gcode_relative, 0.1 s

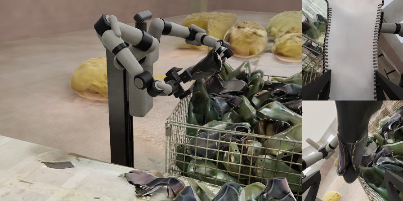R 335 -259 436, 39 91 15, 63 -14 -76, 88. L 398 -66 443, -30 -95 -8, -65 14 75, 58. Base. Camera 661 -1737 881, -30 89 -34, 95 31 0

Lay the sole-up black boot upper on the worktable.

T1 G91 G1 X5.9 Y15.9 Z2.6 A0.0 B0.3 C-0.1 S90.0
T2 G91 G1 X0.0 Y0.0 Z0.0 A0.0 B0.0 C0.0 S17.4
